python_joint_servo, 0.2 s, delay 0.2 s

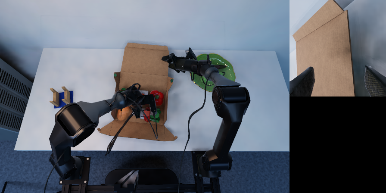R joints 0 124 -78 84 38 -43, 509 -147 64, 50 64 -58, -14 -61 -78, 64. L joints -47 115 -71 7 43 30, 276 22 16, 13 -1 -99, 98 15 13, 0. Camera -2 -2 863, 36 -2 -93, -1 -100 2
right.servo_j([0.008, 2.168, -1.367, 1.469, 0.661, -0.750])
right.gripper.move(0.064)
left.servo_j([-0.818, 2.010, -1.239, 0.118, 0.744, 0.517])
left.gripper.move(0.000)

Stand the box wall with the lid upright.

right.servo_j([0.028, 2.200, -1.405, 1.489, 0.644, -0.756])
left.servo_j([-0.819, 2.054, -1.215, 0.103, 0.766, 0.511])
